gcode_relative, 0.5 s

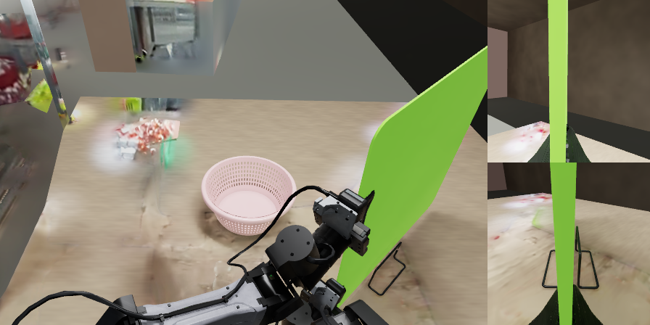R 294 -283 144, 66 -75 -2, -75 -66 2, 4. L 283 -262 469, 60 -70 38, -76 -65 0, 4. Camera -156 -4 906, 77 -6 -64, -4 -100 4

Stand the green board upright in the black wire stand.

T1 G91 G1 X1.7 Y-0.2 Z-9.0 A0.0 B0.5 C-0.1 S0.0
T2 G91 G1 X4.9 Y-3.2 Z-8.4 A0.5 B0.4 C0.0 S0.0
